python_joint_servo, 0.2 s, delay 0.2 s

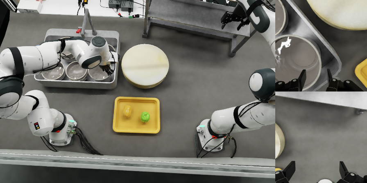R joints 0 -1 -1 -94 0 86 4, 519 -522 438, -11 1 -99, -6 -100 0, 89. L joints -63 -10 20 -143 9 133 -10, 337 226 183, 3 4 -100, -64 -77 -5, 47. Camera -190 7 1220, 35 0 -94, 4 -100 1
right.servo_j([0.002, -0.021, -0.013, -1.636, -0.003, 1.505, 0.074])
right.gripper.move(0.089)
left.servo_j([-1.101, -0.167, 0.352, -2.491, 0.166, 2.316, -0.176])
left.gripper.move(0.047)

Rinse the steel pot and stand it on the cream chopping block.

left.servo_j([-1.103, -0.134, 0.357, -2.513, 0.157, 2.368, -0.171])
left.gripper.move(0.046)
